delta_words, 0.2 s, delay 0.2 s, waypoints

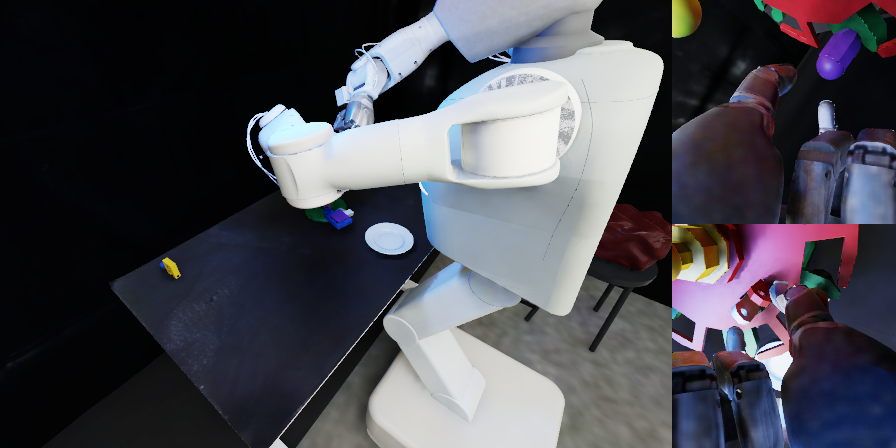R 26 410 875, -50 86 3, 8 1 100, 40, tips -50 -69 202, -48 -120 202, -26 -75 100, -5 -78 93, 13 -85 83. L -103 396 943, 44 72 54, -77 -1 64, 33, tips -45 75 197, -44 116 197, -25 77 99, -4 79 94, 15 84 84. Camera 622, 0 62 79, 100 0 0

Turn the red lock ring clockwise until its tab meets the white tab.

R left 4 down 8 tipright 1 open 3t500500500i500500500m500500500l500500500 L down 1 open 2t500500500i500499500l500500500
